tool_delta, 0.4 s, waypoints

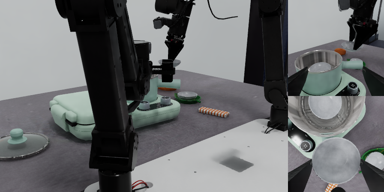R 92 168 1059, -21 98 5, 12 -3 99, 78. L 4 164 887, 12 0 99, 99 0 -12, 87. Camera 361, 0 27 96, 100 0 0

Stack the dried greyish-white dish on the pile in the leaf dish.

R471543505500501502487 L498499499501498500501
